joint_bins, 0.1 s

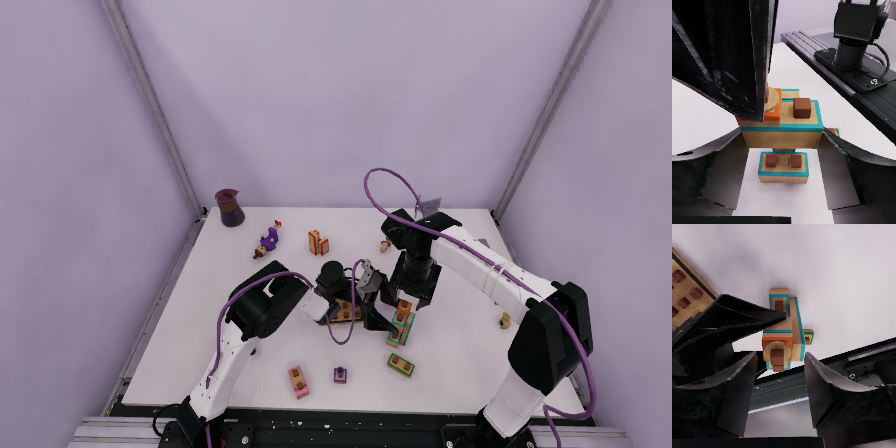R joints 31 98 89 -76 11 56, 269 -150 160, 17 -11 -98, -43 -90 2, 48. L joints -42 134 68 79 73 -13, 250 -135 105, -43 -90 10, -90 43 0, 63. Camera -126 16 825, 70 2 -71, 2 -100 -1

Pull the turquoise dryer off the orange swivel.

129 127 126 130 129 129 140 128 128 128 128 128 128 66
